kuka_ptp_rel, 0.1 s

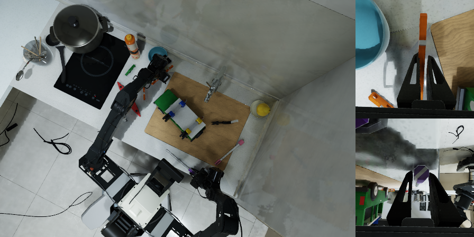R joints 30 96 -37 -15 21 117, 248 -102 18, 0 64 -77, -100 -1 -1, 20. L joints 6 118 -120 32 -6 9, 564 370 71, 49 -3 -87, -10 -99 -3, 8. Camera 237 8 1458, 12 10 -99, 65 -76 1

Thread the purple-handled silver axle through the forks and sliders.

R: PTP_REL {A1 -0.05, A2 -0.09, A3 -0.11, A4 0.36, A5 0.01, A6 -0.15}
R: GRIP(0.0)
L: GRIP(0.0)
